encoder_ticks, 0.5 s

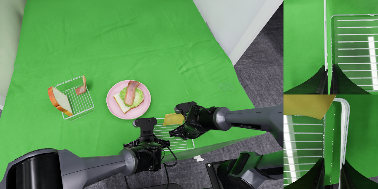R joints 39 91 -28 -19 37 55, 164 -222 34, 6 -15 -99, -3 -99 15, 18. L joints -76 116 -64 35 41 -100, 164 -39 40, 40 -2 -92, -9 -100 -1, 5. Camera 11 1 692, 49 -8 -87, -17 -99 0
2491,3079,1735,1834,2464,2676,18,1182,3364,1319,2451,2519,909,5

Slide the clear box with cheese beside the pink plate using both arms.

2627,3155,1603,1876,2529,2733,14,1205,3249,1506,2502,2468,831,1
